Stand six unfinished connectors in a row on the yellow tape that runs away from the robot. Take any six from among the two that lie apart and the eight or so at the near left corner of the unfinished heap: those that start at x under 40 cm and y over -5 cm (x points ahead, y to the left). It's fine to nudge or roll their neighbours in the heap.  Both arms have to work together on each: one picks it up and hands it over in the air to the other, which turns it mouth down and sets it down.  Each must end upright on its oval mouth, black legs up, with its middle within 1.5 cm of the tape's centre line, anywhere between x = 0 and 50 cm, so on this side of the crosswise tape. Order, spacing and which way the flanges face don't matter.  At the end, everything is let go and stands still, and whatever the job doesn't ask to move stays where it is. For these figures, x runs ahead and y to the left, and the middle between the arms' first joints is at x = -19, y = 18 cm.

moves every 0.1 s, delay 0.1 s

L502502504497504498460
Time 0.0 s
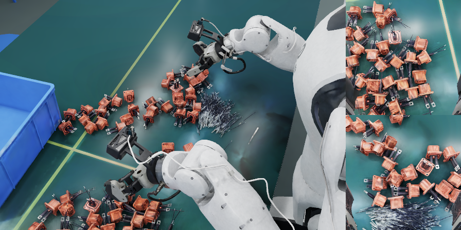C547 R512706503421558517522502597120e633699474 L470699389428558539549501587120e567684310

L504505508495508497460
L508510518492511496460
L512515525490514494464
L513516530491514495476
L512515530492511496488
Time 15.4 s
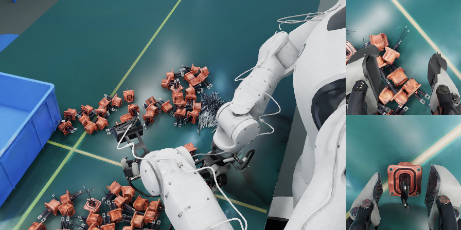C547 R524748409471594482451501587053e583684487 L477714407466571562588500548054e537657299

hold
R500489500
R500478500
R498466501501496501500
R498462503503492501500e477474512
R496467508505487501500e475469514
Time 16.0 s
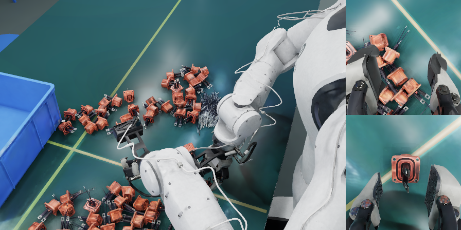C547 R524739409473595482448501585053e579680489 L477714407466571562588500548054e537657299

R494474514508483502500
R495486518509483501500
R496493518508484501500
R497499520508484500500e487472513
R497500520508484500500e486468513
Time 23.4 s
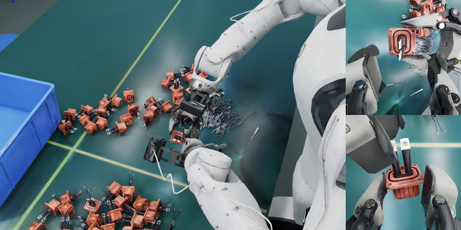C547 R503726439457562434410481540042e591655521 L507720433475550583529422556054e556680309

hold
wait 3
L497503505
L495507510499501500500
L494509516
L494510519
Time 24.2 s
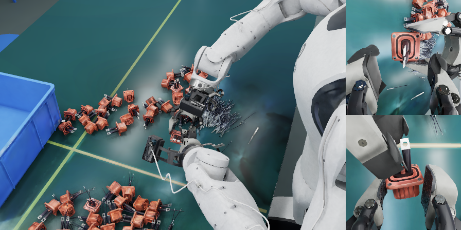C547 R503726439457561434410481540042e591655521 L505722435475551582529423556054e555681311

L496509516
L498506512
L499503507
L500501505
L500500502500501501470
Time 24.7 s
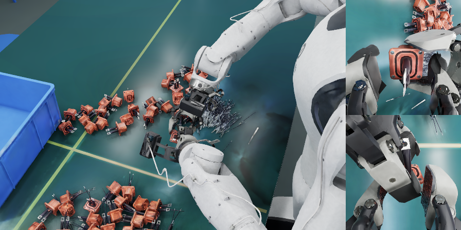C547 R503726439457561434410481540042e591655521 L503725441475551582529423557054e553684318

L501500501500501501470
L500500501500501500481
L500500500499501500485
L500500500499501500485
L501500500500500500485
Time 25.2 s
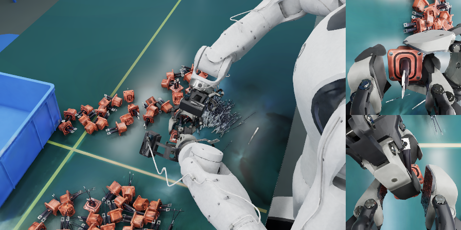C547 R503726439457561434411481541042e591655521 L503725442475551582530423556040e553684318

R500500500501500500514
R500500500501500500513
R500500500500500500510
hold
hold
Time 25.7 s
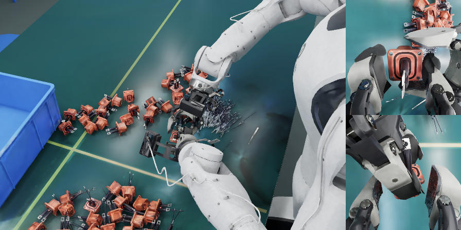C547 R503726439457562434410481540054e591655521 L503725442475551582530423556040e552684318

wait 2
R502497504504500499500 L499501499496502502490
R505494508508500498500 L498503498491504503490
R503491515512501497500 L498503496487506504490
R501492520515501496500 L499502494485506505490
R492495526515500496500 L503502490485507505490
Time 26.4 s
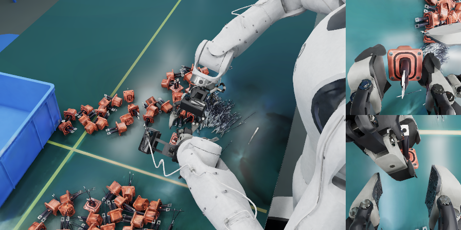C547 R505725444460572444410480539054e590652522 L503728440477562575536433566040e548682319

R485500530514500497500 L506501487486507505490
R486501523509501498500 L504501489490504503490
R486504522508501498500 L505500490491504503490
R483508526510501497500 L507501487489505503490
R480508528511501497500 L508500486490505503490
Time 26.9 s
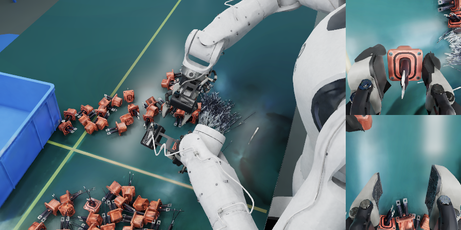C547 R499726456464584460409478535054e585648521 L506730433479576562546452575040e541677318

R479508527511501497500e485502489 L507502486490505504490
R478510528511501497500e484504487 L508505484488505504490
R479511525509501498500 L508505485489505503490e494495500
R481513524510501497500 L506509484489505503490e496497501
R483512523511501496500 L505513483489504503490
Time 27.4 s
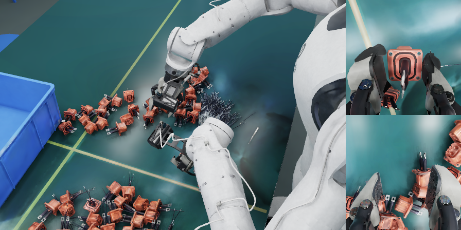C547 R489731470468592477408476532054e577648515 L509732425478585548555470578040e536673317

R484509519510501497500 L505513485490504502490
R491505511506500499500 L502507492494503501490
R495504507506500499500 L500508494493503502490
R496505506507501498500 L499510492492503503490
R495504505507501498500 L500510494493503502490e499504507
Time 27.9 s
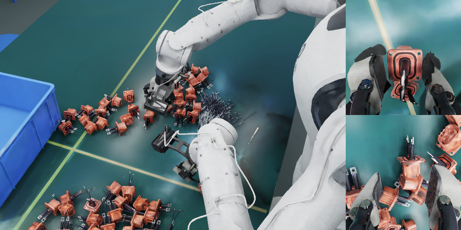C547 R483735477472595491408475529054e571648509 L511738419477590536560485578040e534672318

R496503504506500498500 L500509495494502501490e502506507
R496502504505500499500 L502508496495502500490
R498502502505500499500 L501508496494502501490
R499502502506500498500 L499507497494502502490
R499502500506500498500 L498506499494502501490
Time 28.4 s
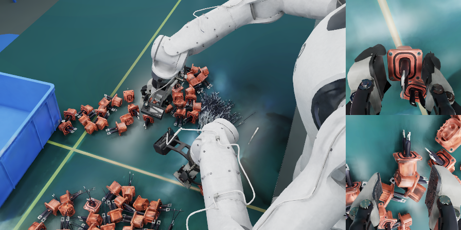C547 R482737478475597501407475527054e567648505 L511742417475593527564495577040e533673321

R498501500504501499500 L499505498495502501490e502506508
L498502500e505506504
L502502500
hold
hold
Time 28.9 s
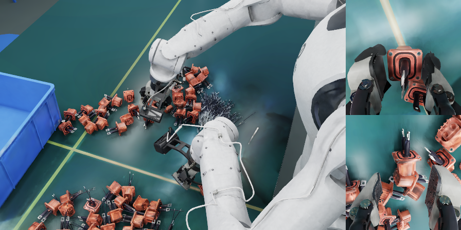C547 R482737478476597505407475526054e565648502 L510744416474594523566500576040e533674324

hold
R499500500501502499500 L502501499500500499507
R498499500501504498500 L502501499
R496507499500503499500 L502501498501500499500
R495515501 L502501498
R497524501 L501503498502500499500e511508496
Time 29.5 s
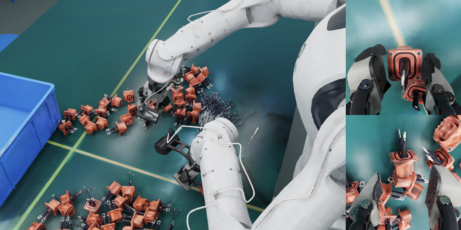C547 R480738479477597507408476530054e564649499 L511744416475594523566499576040e534674323

R497528502 L500505500e513510497
R498524501 L500508500
R499518501 L500510502
R500511500 L498507502
R501507500 L498505502
